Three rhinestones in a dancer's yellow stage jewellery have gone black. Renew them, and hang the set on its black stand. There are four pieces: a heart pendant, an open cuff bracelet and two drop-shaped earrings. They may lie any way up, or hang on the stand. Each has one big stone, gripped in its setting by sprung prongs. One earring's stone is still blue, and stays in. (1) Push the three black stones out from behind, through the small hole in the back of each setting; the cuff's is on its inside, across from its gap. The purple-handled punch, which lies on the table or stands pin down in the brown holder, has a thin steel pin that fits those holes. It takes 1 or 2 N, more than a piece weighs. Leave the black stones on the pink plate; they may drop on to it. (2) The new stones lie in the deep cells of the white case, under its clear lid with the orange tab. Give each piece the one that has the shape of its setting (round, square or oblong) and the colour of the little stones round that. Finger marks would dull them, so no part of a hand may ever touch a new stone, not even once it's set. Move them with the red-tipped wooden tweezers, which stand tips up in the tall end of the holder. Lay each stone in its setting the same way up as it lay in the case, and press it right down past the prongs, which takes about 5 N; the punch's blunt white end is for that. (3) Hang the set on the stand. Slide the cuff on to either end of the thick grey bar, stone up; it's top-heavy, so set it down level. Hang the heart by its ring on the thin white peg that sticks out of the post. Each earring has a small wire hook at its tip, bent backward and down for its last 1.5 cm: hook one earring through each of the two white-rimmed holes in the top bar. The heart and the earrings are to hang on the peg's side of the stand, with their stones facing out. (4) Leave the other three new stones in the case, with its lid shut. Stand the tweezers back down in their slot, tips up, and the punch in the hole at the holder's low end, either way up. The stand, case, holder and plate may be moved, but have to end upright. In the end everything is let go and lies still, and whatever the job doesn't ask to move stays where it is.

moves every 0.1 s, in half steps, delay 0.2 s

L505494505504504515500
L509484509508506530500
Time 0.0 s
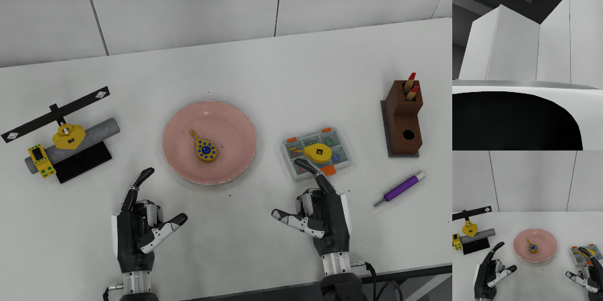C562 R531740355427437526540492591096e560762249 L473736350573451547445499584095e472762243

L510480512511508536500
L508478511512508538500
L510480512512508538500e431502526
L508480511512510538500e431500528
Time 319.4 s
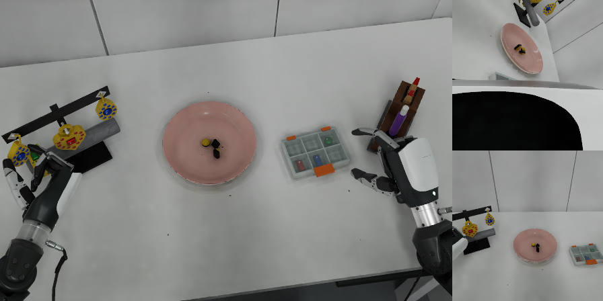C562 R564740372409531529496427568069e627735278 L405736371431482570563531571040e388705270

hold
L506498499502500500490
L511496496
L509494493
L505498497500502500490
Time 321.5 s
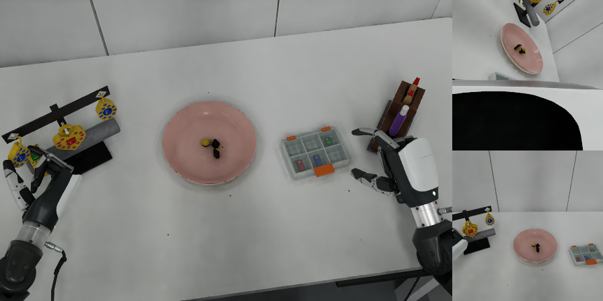C562 R564740372409531529496427568069e627735278 L405737372432481571564531570040e389708269

L491508507e505516495
L491508507e507520495
L489512504
L494508501
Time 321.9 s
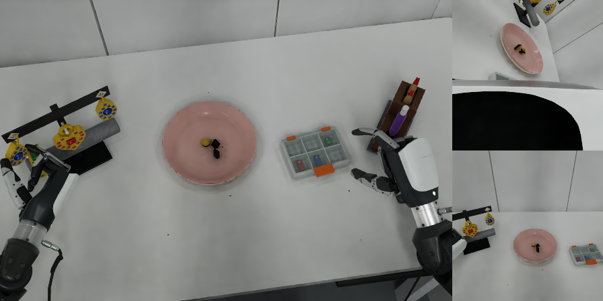C562 R564740372409531529496427568069e627735278 L403738373432481571564531570040e389709268

L498504500
hold
hold
hold
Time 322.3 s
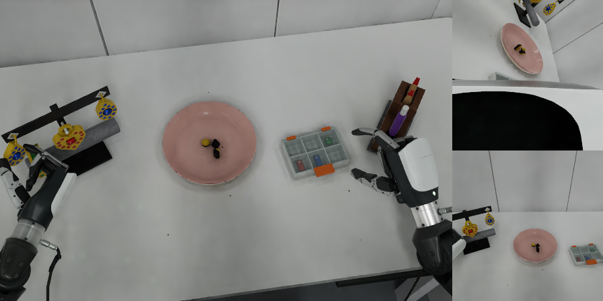C562 R564740372409531529496427568069e627735278 L402739373432481571564531570040e390711268

hold
L502504502503504492490
L505506505508508485490
L505508505507510481490
L505508505507510481490
L506506503507510483490e515542482
L506506503505510481490e520550479
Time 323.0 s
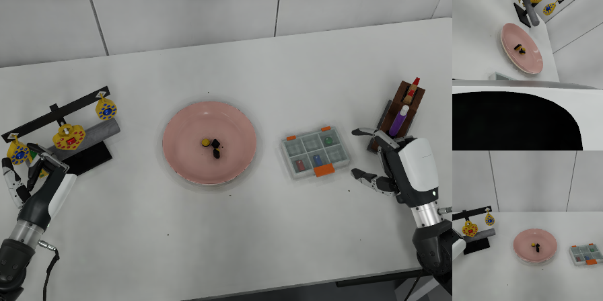C562 R564740372409531529496427568069e627735278 L404739374435485575572519567040e391714267

L504512499503510478490
L506512499503512478490
L504510499502506486490e520540487
L502510498501500494490e513524492
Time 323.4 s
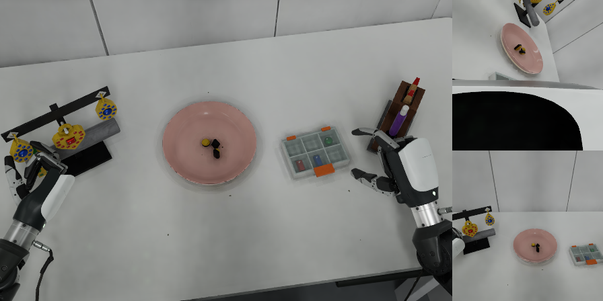C562 R564740372409531529496427568069e627735278 L405739375440490580579507560040e394721265

L502508498
L502506500
L500506500
L500506500
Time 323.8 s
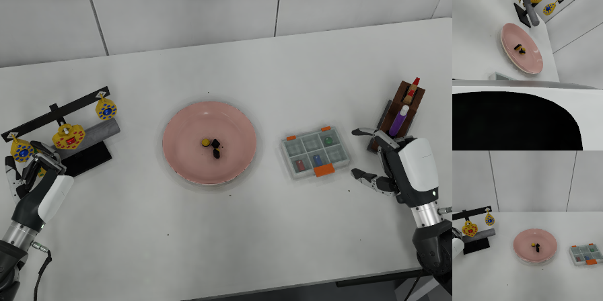C562 R564740372409531529496427568069e627735278 L405739375440491579580504561040e396725263

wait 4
L500502500498500500514
L500502500498500500506
hold
hold
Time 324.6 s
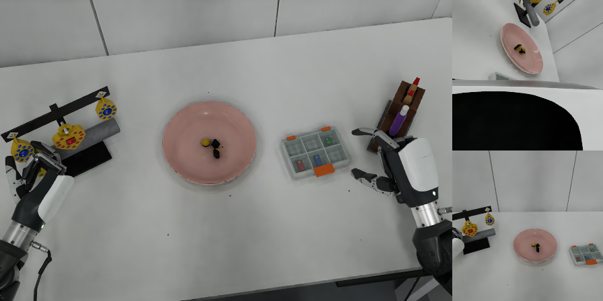C562 R564740372409531529496427568069e627735278 L405740375440491579580504560040e396725264

hold
hold
L500502498500500500521
L500502498500500500521
L500498500502500500511
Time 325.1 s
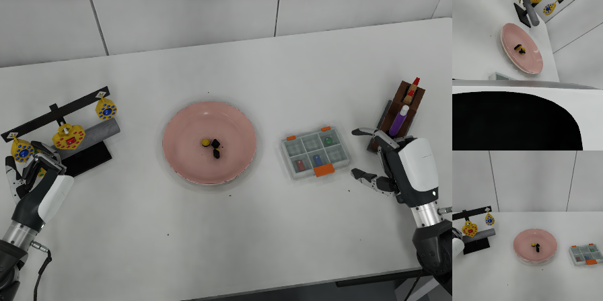C562 R564740372409531529496427568069e627735278 L405740375440491580579505560045e396725263

L500494502
L500494502
L500494502
L513490484
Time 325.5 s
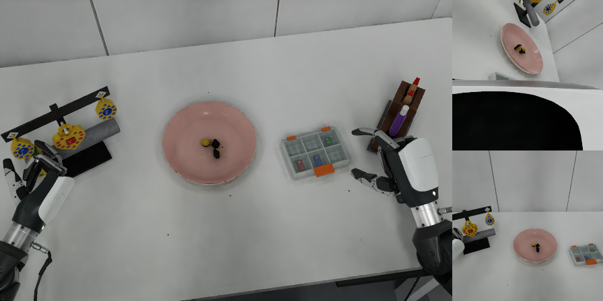C562 R564740372409531529496427568069e627735278 L405741375440492579579505561053e396725263

L526488466
L529492444
L521498428e504518426
L513500445e512526435
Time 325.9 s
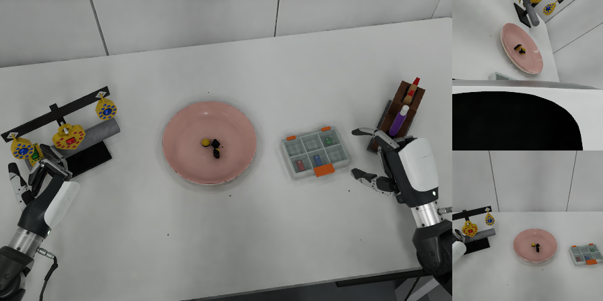C562 R564740372409531529496427568069e627735278 L409740370440491580580504560053e396726258

L511508441
L518512434
L516508434
L507504457e518520450
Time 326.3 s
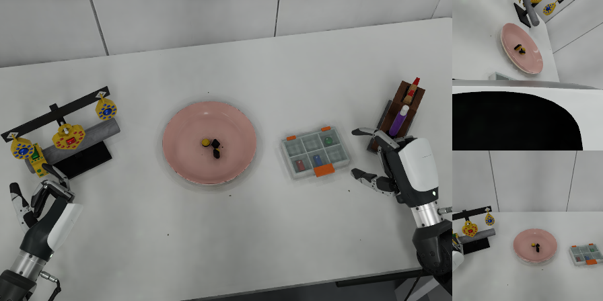C562 R564740372409531529496427568069e627735278 L412741358440491580580505560053e396728248

L503498466e523524455
L505502466
L513506466
L509502471
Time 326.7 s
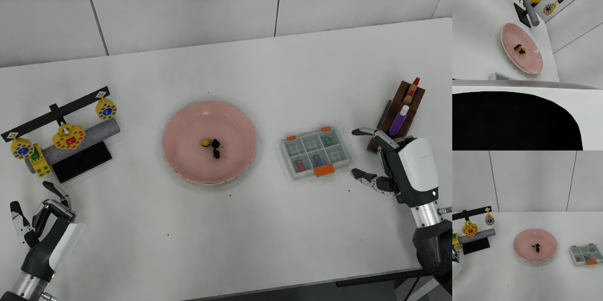C562 R564740372409531529496427568069e627735278 L413741351440491580579505561053e398730239

L503496478e521518471
L501492482e525522471
L505498483
L507502483
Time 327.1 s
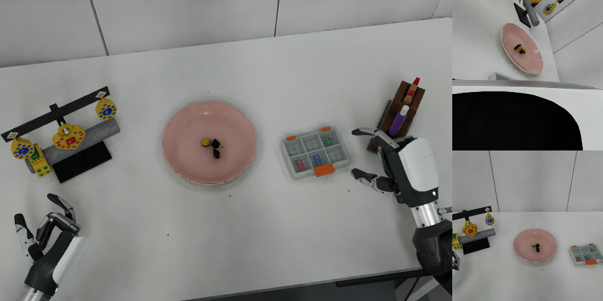C562 R564740372409531529496427568069e627735278 L413741347440491580579505561053e400731234

L506498485
L504494488e517514482
L501492494e516514488
L500496498
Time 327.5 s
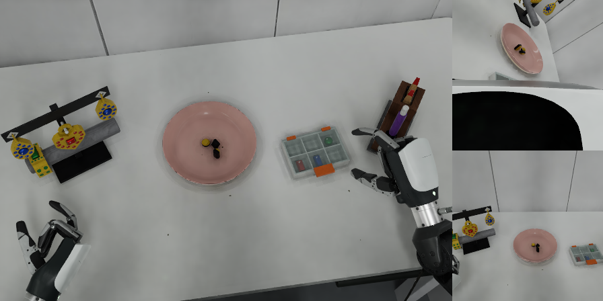C562 R564740372409531529496427568069e627735278 L415743344441492580580506560053e402732231

L502496500
L500494500
L500492500
L500492500
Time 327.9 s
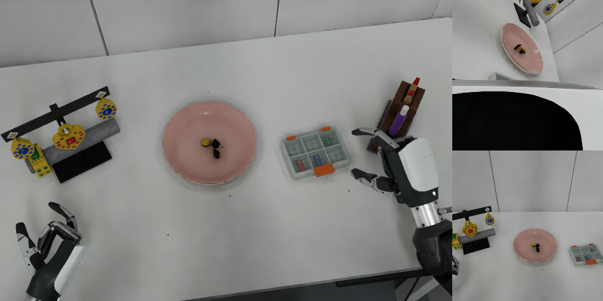C562 R564740372409531529496427568069e627735278 L415743343440492580580505560053e404734230

L500492502
L500492502
L502492502
L500492502
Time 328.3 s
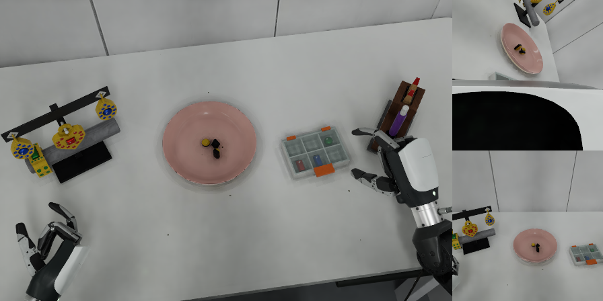C562 R564740372409531529496427568069e627735278 L415743343440492580580505560053e404734230

L500492502
L500492502
L500492502
L500492502
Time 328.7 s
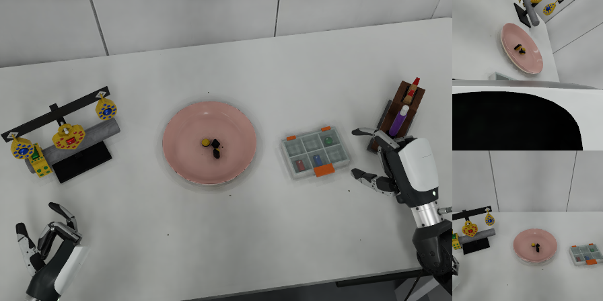C562 R564740372409531529496427568069e627735278 L415743343440492580580505560053e404734230

L500494500
L502496500
hold
hold
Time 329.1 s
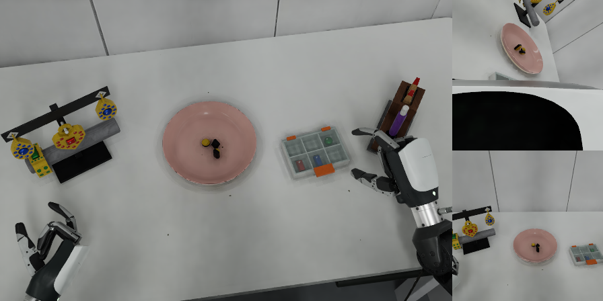C562 R564740372409531529496427568069e627735278 L415743343440492580579505561053e404734230

hold
hold
hold
hold
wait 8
done
